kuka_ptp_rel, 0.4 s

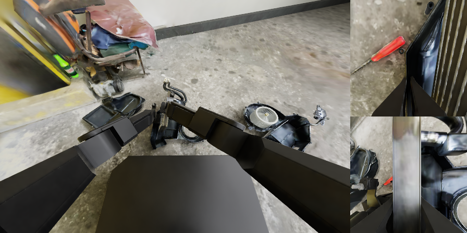R joints -39 -7 63 -46 -76 -41 21, 623 82 141, 46 24 -85, -10 -94 -32, 31. L joints 34 -13 -62 41 55 21 -41, 589 179 43, 24 1 -97, -8 -100 -3, 6. Torso joints 328. Base. Camera 218 25 751, 50 0 -87, -1 -100 0

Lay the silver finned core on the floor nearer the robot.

R: PTP_REL {A1 -0.19, A2 -0.31, A3 -0.31, A4 -0.67, A5 0.07, A6 0.18, A7 0.04}
R: GRIP(0.0)
L: PTP_REL {A1 0.06, A2 -0.10, A3 0.02, A4 -0.13, A5 -0.04, A6 0.04, A7 0.00}
L: GRIP(0.0)
